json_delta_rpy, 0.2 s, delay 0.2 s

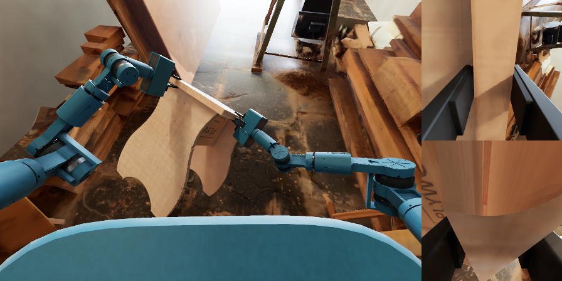R 654 -124 638, 87 41 -28, 47 -50 73, 30. L 730 139 779, 57 -46 -68, 52 -44 73, 28. Base. Camera 65 -1 1262, 59 -1 -81, -2 -100 -1

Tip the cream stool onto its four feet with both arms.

{"right": {"position": {"x": -4.5, "y": 4.3, "z": 1.8}, "rotation": {"roll": -0.4, "pitch": -0.3, "yaw": -0.2}, "grip": 0.24}, "left": {"position": {"x": -5.6, "y": 5.3, "z": 0.5}, "rotation": {"roll": -0.1, "pitch": -0.4, "yaw": 0.3}, "grip": 0.24}}
